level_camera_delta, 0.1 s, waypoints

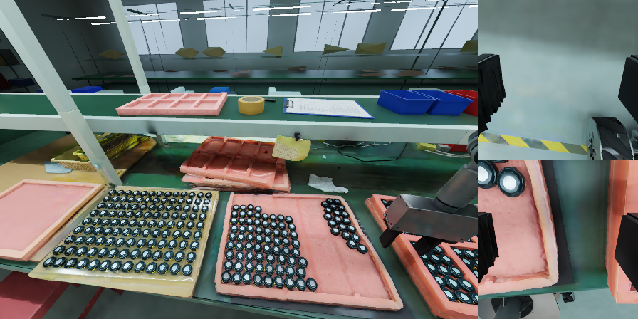R 440 460 232, 0 100 0, 97 0 -26, 72. L -451 916 43, -1 97 23, 100 1 0, 72. Base. Camera 585, -1 58 82, 100 2 0

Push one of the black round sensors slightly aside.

R500500500500500500500 L501500501500500500500 B515506503
